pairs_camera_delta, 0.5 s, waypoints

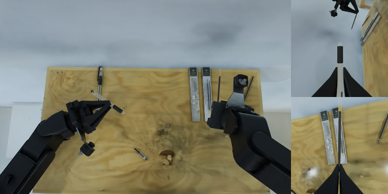R 200 35 738, -9 -18 98, 98 17 12, 1. L -104 22 729, 90 -44 -3, 22 38 90, 10. Camera 826, -1 -23 -97

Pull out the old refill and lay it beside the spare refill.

R: position x=+62 y=-12 z=+65 rotation rx=+0.7 ry=+1.8 rz=+17.4 grip=-1 | L: position x=+0 y=-1 z=-3 rotation rx=+0.1 ry=+0.3 rz=-0.2 grip=-10
